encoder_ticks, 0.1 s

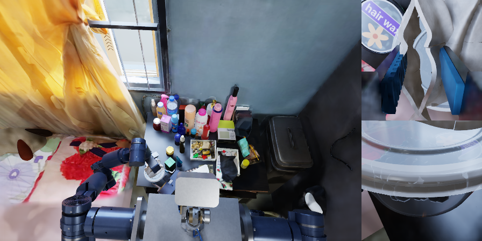R joints 113 -105 2 75 -25 -41 -126, 301 176 69, 50 75 -43, 83 -55 0, 91. L joints -128 -85 153 -121 -41 121 -36, 344 212 132, 7 -9 -99, -75 -66 1, 25. Camera -103 36 1265, 55 3 -83, 6 -100 1
3335,855,2068,2903,1768,1585,618,91,597,1084,3792,667,1583,3421,1634,25

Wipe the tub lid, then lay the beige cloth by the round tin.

3340,857,2070,2906,1770,1589,616,51,590,1049,3817,687,1593,3420,1612,0
